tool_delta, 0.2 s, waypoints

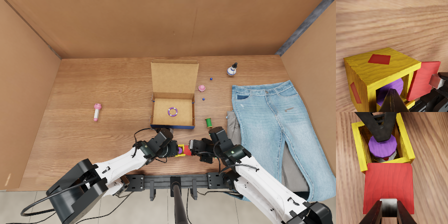R 116 765 96, -60 79 10, 17 1 99, 13. L 37 773 100, 62 78 6, 78 -63 9, 0. Camera 826, -1 93 36, 100 1 0

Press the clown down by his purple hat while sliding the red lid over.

R503504503510500484488 L500500500500501500500
